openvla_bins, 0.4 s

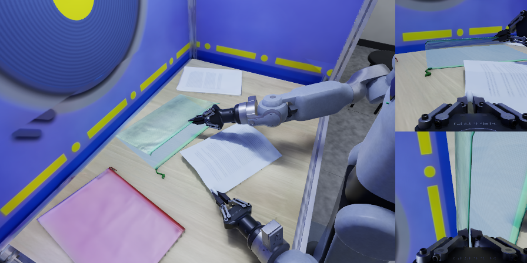R -25 -39 897, -91 11 40, 31 83 47, 5. L 54 186 731, -53 -41 74, 83 -40 38, 9. Camera 685, -1 -70 -72

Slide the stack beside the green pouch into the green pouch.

128 128 127 129 130 129 0 108 135 121 129 109 109 0
